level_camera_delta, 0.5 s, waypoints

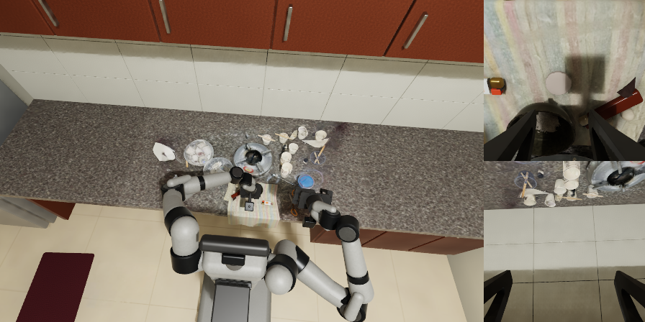R 265 893 406, 6 61 79, -99 -4 10, 89. L 52 1230 520, -2 100 1, -100 -2 10, 45. Camera 1298, 1 86 51, 100 -1 0

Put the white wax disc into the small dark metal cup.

R500500500500500500499 L504553498499502498501
